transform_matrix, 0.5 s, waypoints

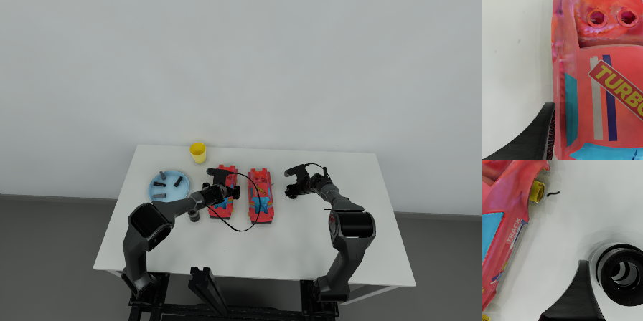R 402 -238 61, 40 20 -89, 45 -89 0, 57. L 380 70 63, 53 -3 -85, -6 -100 0, 100. Camera -134 -39 1023, 57 3 -82, 5 -100 -1
right matrix: 0.798 0.446 0.405 0.402 0.399 -0.895 0.199 -0.238 0.451 0.003 -0.893 0.061; gripper: 0.057
left matrix: 0.843 -0.062 0.534 0.380 -0.054 -0.998 -0.030 0.070 0.535 -0.004 -0.845 0.063; gripper: 0.100

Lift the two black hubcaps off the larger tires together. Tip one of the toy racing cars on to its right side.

right matrix: 0.797 0.448 0.405 0.402 0.405 -0.894 0.193 -0.238 0.449 0.010 -0.894 0.061; gripper: 0.026
left matrix: 0.844 -0.062 0.533 0.380 -0.055 -0.998 -0.030 0.070 0.533 -0.004 -0.846 0.062; gripper: 0.072
